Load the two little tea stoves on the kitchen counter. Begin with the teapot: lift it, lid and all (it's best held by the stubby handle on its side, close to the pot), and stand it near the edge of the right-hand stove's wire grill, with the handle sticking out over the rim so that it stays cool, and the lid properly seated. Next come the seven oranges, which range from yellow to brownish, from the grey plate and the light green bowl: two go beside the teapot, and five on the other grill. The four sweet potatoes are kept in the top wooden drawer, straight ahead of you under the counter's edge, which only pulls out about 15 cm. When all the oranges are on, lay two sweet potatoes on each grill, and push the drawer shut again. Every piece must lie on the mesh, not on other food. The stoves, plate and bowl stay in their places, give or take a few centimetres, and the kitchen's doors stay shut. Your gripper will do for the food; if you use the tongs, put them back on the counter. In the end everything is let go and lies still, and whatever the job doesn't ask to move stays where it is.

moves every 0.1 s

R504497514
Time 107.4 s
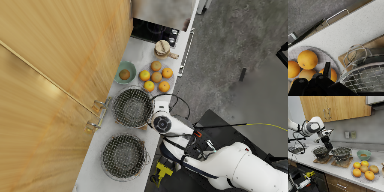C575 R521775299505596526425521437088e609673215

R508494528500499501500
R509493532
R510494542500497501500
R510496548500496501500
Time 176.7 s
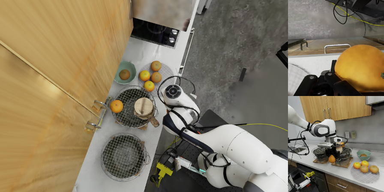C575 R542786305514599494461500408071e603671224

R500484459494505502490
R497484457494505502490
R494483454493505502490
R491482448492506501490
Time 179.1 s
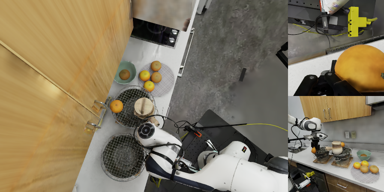C575 R514776248517595476445489417071e606672217

R460487464490500498490
R459488462490500497490
R457488461490500497490
R456488460490500497490
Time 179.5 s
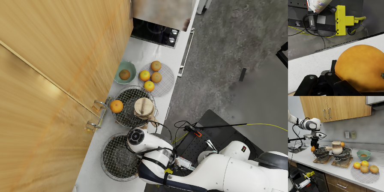C575 R505775241519595473444488418071e600671221

R455489459490500497490
R456490460490500497490
R464490468490500498490
R468497473491500498490
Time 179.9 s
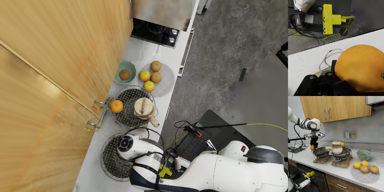C575 R497775233521593471444487418071e593671226

R472502476491500498490
R476501480492500499490
R479504483493500500490
R480505486493501501490
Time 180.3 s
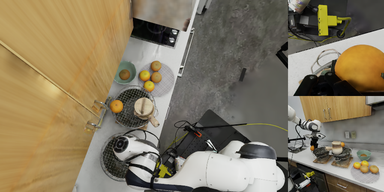C575 R495778231523592469443487419071e589671229

R482505488494501501490
R483504488494500501490
R485504488495500501490
R485504488495500502490
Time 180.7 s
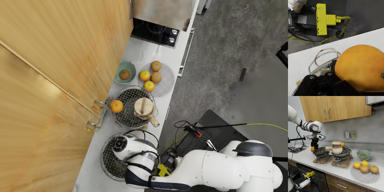C575 R494781231523592468443486419071e587672230

R486505489495500502490
R487505490495500502490
R488503490495500502490
R489500490496500502490
